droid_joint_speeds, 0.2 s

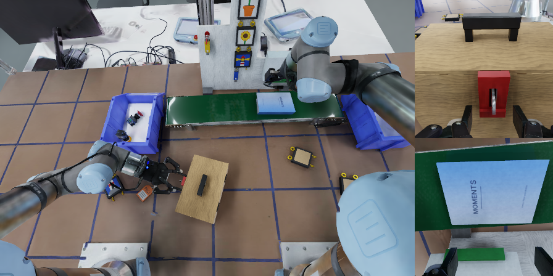R joints 86 -68 93 -134 -89 -181, 702 -290 189, 31 -1 -95, 5 100 0, 86. L joints -76 -100 -135 -77 42 141, 329 109 94, -25 -83 -51, -96 29 -1, 50. Camera 183 -26 814, 41 5 -91, -1 -100 -6

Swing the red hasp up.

[0.00, 0.00, 0.00, 0.00, 0.00, 0.00, 0.01, -0.02, -0.02, 0.02, -0.01, 0.00, 0.01, 0.80]
